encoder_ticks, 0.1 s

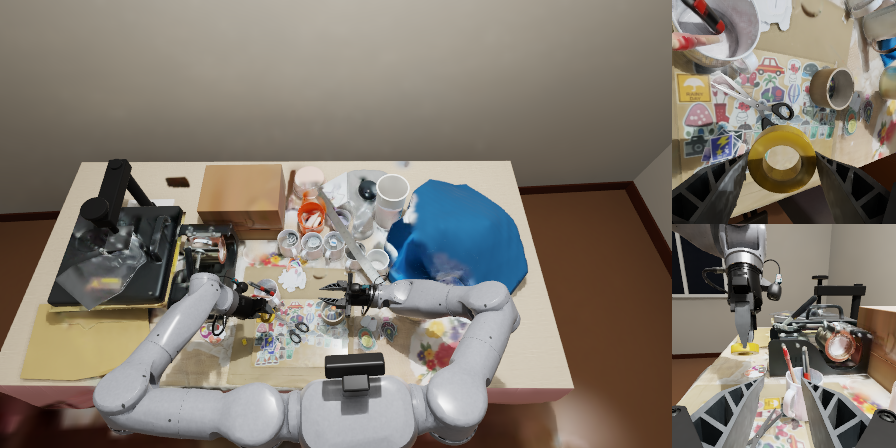R joints -16 -52 -35 -88 74 -40 21, 376 67 195, 14 99 -6, 99 -14 -1, 27. L joints 5 -7 17 -104 -132 59 12, 323 248 165, 1 -53 -85, 1 -85 53, 49. Camera -90 34 1391, 52 -2 -86, -5 -100 -1
1870,1462,1651,1044,2891,1588,2292,27,2103,1965,2245,867,545,2719,2186,49

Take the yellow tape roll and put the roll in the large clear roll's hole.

1873,1569,1666,1005,2887,1569,2403,28,1828,1865,2620,1102,822,2720,1719,9
